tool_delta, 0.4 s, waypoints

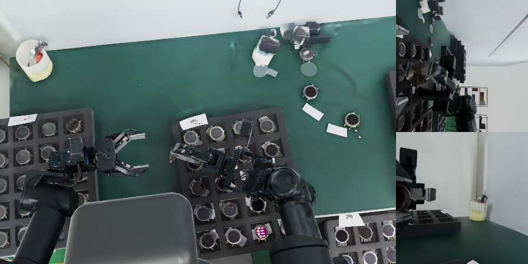R -51 1120 262, -94 6 34, 7 100 1, 39. L -130 1117 260, 99 0 15, 15 0 -99, 75. Camera 1245, 0 96 27, 100 0 0

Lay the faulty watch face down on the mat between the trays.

R496498519504500501489 L499502519498499500499
